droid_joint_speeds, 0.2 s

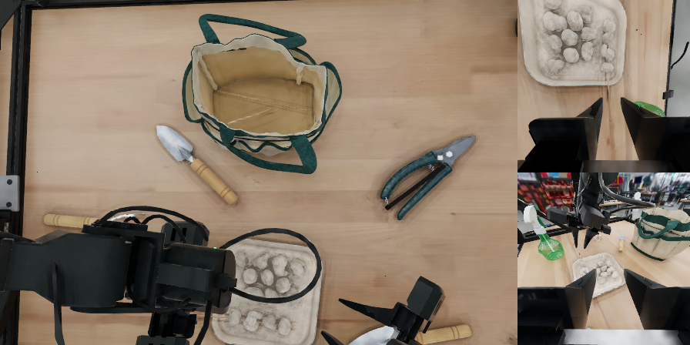R joints 34 102 52 5 55 39, -106 -53 121, 45 79 -41, 87 -49 0, 40. L joints -6 98 58 -38 23 -8, -106 140 61, -41 -16 -90, -91 6 41, 26. Camera 4 -1 706, 12 8 -99, 0 -100 -8

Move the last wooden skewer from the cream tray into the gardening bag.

[0.00, 0.00, 0.00, 0.00, 0.00, 0.00, 0.48, -0.05, 0.07, -0.07, 0.15, -0.01, -0.05, 0.68]
